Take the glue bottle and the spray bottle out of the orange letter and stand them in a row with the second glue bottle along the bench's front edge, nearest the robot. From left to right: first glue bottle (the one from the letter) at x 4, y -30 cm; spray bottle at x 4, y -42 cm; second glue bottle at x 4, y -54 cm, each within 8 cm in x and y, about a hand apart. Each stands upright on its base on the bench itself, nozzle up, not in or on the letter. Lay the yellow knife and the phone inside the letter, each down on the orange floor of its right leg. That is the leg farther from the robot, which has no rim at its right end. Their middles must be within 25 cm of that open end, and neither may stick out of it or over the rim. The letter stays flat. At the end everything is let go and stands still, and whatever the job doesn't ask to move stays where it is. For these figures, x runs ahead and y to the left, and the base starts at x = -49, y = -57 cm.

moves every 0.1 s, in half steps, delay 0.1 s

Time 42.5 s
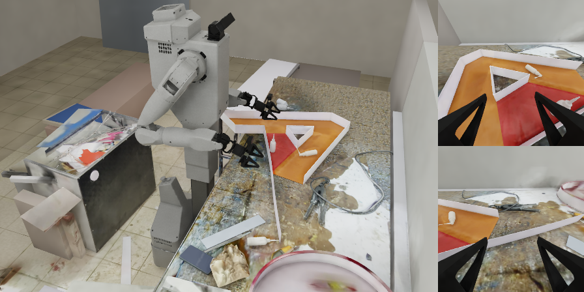C535 R552798642589534470468502405089e402790699 L589799757588534468466500406089e437787807 E500554

B504504500
hold
hold
hold
R506504457497490510463
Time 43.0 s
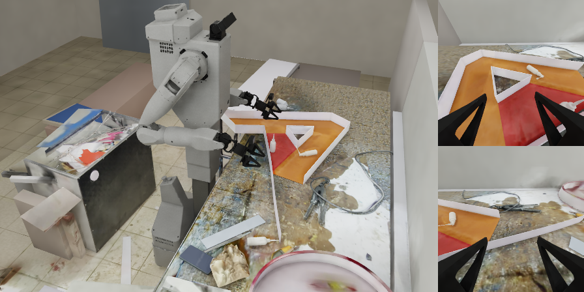C535 R553798643589534470468502405089e404791698 L590799758588534468466500406089e438787808 E500554

R510510416494482519463
R516508367487476524478
R522506354488472526500
R524514349490468531500e535480279
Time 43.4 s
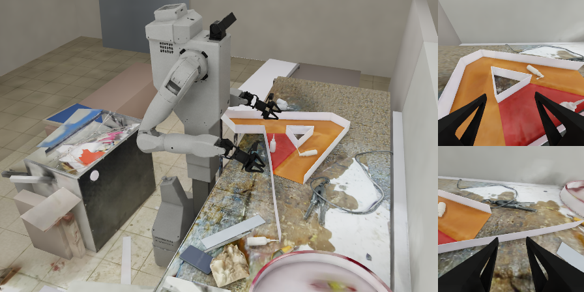C535 R554801627587544478478495403051e407793681 L590799758588534468466500406089e438787808 E500554

R525518327490464536500e540456253
R527516303488460543500e549428225
R529516275488458549500e561398199
R531514251486454556500e580364180
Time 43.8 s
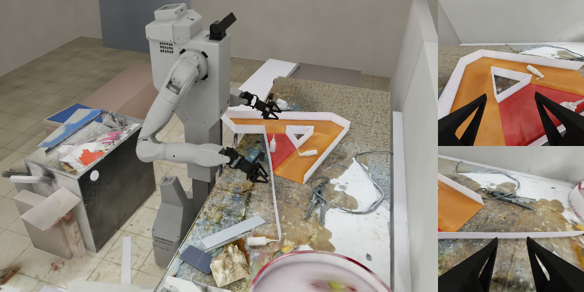C535 R557806613583554490494491401052e411791656 L590799758588534468466500406089e438787808 E500554

R531512223485450563500e598328165
R529508192482448568500e617296160
R522502162479444576500e639270162
R509494131474442580500e657254177
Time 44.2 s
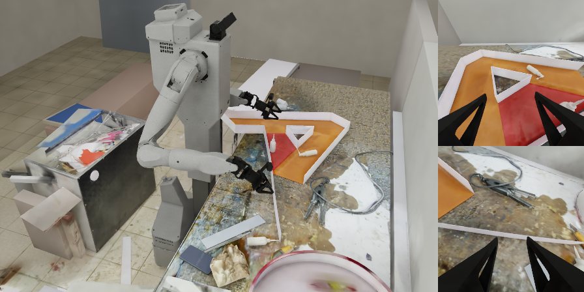C535 R561811600576565499509488401052e417784634 L590799758588534468466500406089e438787808 E500554

R500486124471444579500e662262207
R487478111468446577500e667270238
R479472106467450574500e671286268
R467464104465452572500e674304299
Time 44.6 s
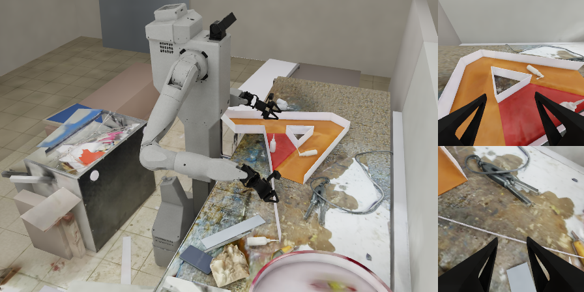C535 R565815589567574508525488404052e424773615 L590799758588534468466500406089e438787808 E500554

R460454125466460565500e657328335
R453450134465464562500e657352364
R446450150466466559500e655370388
R444450186470470553500e638390410
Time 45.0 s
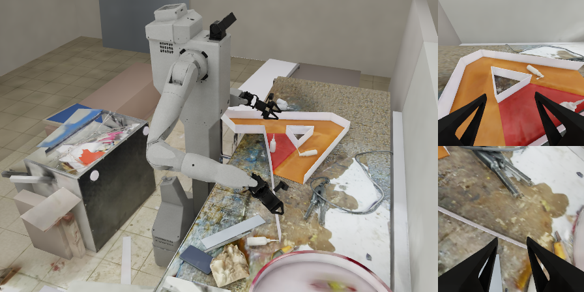C535 R567817570556582511538486409052e435762601 L590799758588534468466500406089e438787808 E500554

R446464205472472553500e644408427
R449474223473472550500e651422441
R449476259478476544500e635432451
R456488297482480538500e623448464
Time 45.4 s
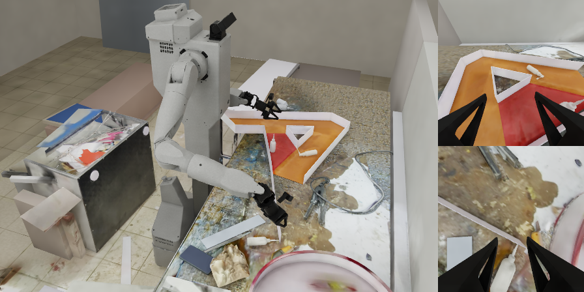C535 R566817551546588509548484414052e445756595 L590799758588534468466500406089e438787808 E500554

R465500332484484533500e613460476
R471498366489488527500e591468482
R478494404492492520500e570474487
R488492438496494512500e546482492
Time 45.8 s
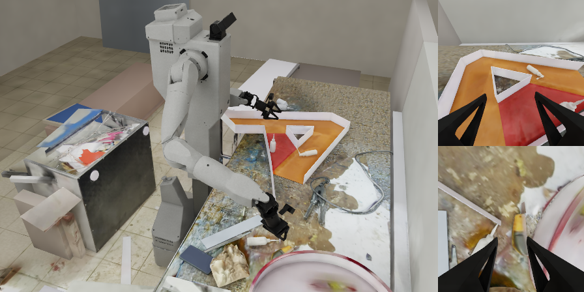C535 R562819533534594506555485418052e455753592 L590799758588534468466500406089e438787808 E500554

R500488470e524488496
R506488494
R501496504
hold
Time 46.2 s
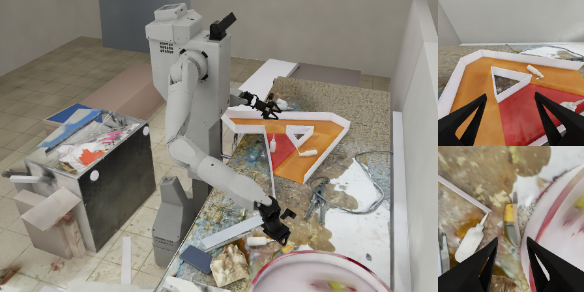C535 R561817527531595504556485419052e460751591 L590799758588534468466500406089e438787808 E500554

hold
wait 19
R501502502501506497507
R501506504502510495507
R503522503504510494500
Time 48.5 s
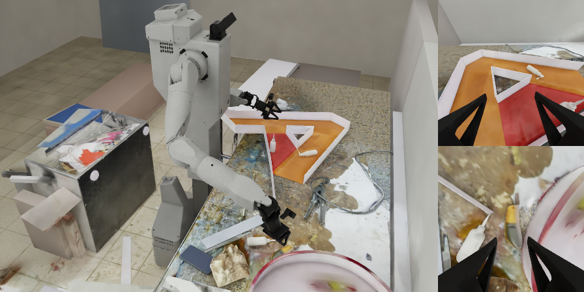C535 R561818528531595505555486418056e460751591 L590799758588534468466500406089e438787808 E500554

R508532504504508494500
R515542505503506497500
R517546507
R520544503
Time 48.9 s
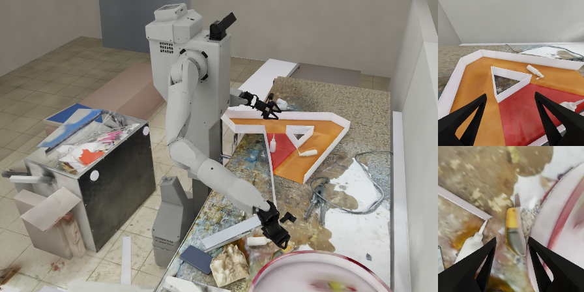C535 R563825529534594506551486415058e461755593 L590799758588534468466500406089e438787808 E500554

R524538502
R522530501
R517524500
R513516500
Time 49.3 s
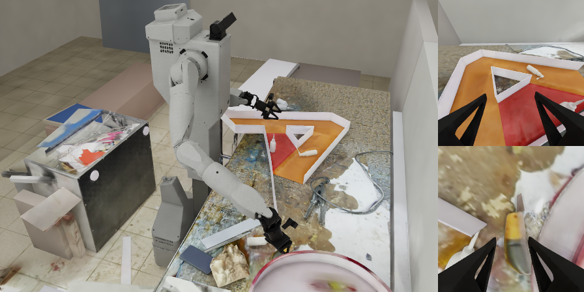C535 R566833530535594506551487415058e467758596 L590799758588534468466500406089e438787808 E500554

R510512498
R507508502
hold
R501498497498500501460
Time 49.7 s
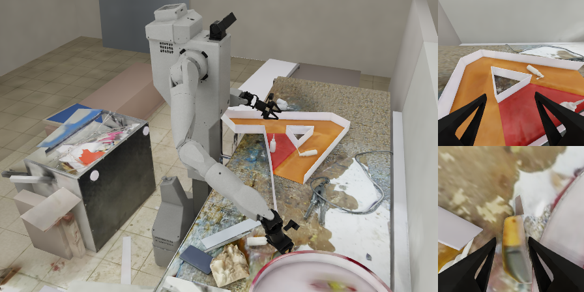C535 R568835530535593506551486415058e470759597 L590799758588534468466500406089e438787808 E500554

R499500498500500500460
R499500498500500500460
R500498500500500500460
R500498500500500500460
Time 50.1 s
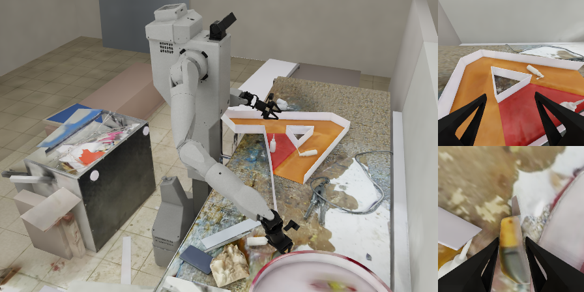C535 R568835529535593505551486415048e470759597 L590799758588534468466500406089e438787808 E500554

R500482500
R500466500
R499434498
R497408492
R497404486
